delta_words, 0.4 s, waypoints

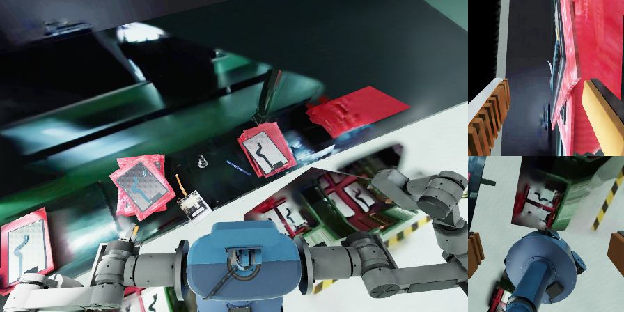R 500 828 313, -3 96 26, 75 19 -64, 68. L -447 1116 267, 20 1 98, 0 100 -1, 40. Camera 1202, -1 87 49, 100 1 0

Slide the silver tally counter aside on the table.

R right 0 L left 2 up 17 near 9 tipaway 0 open 1
